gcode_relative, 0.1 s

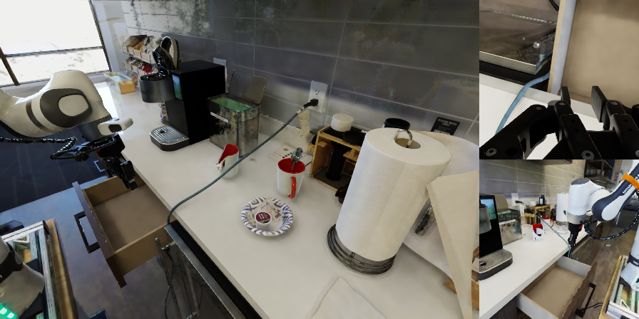R 337 79 281, 12 -29 -95, -16 94 -30, 29. Camera 244 -578 749, 53 65 -55, 77 -63 0

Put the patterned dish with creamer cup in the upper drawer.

G91 G1 X8.9 Y-9.6 Z2.0 A-0.1 B0.1 C0.4 S33.5
